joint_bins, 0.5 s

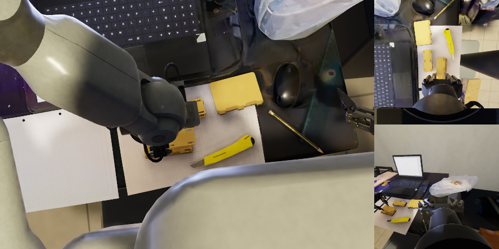R joints 44 -62 -107 138 42 -20 -18, 294 -328 191, 78 24 -59, 27 -96 -3, 89. L joints 138 86 -63 -117 -106 33 -19, 246 55 43, 0 0 -100, -100 -7 0, 35. Camera 103 13 1071, 16 -2 -99, -11 -99 0

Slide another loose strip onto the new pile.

128 128 128 128 128 128 128 255 136 125 130 126 132 127 121 69
